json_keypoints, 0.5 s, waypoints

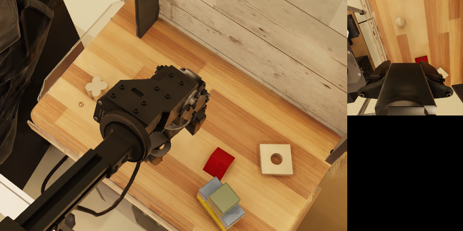R 228 6 130, -1 1 -100, 98 -22 -1, 51. Camera 74 -109 767, 27 19 -94, 59 -81 0
{"arm": {"points": [229.8, 5.3, 250.2, 193.9, 13.9, 130.7, 263.0, -1.4, 129.8]}}

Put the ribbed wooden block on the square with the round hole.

{"arm": {"points": [255.4, 154.9, 173.4, 218.9, 157.2, 53.5, 290.6, 151.1, 53.2]}}
